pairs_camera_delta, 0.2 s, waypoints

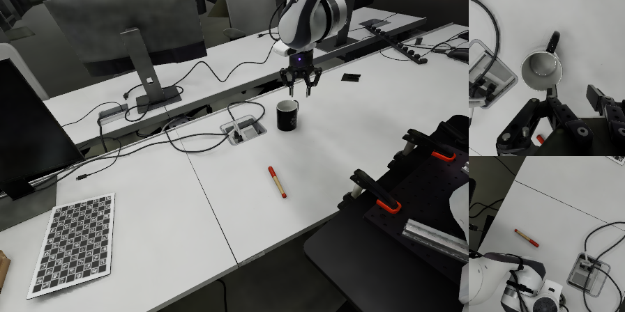R 235 -223 881, 16 71 69, 94 10 -32, 49. Camera 635, -15 -71 -69

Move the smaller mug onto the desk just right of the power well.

position x=+1 y=+2 z=-1 rotation rx=-0.2 ry=-0.2 rz=+0.8 grip=-1
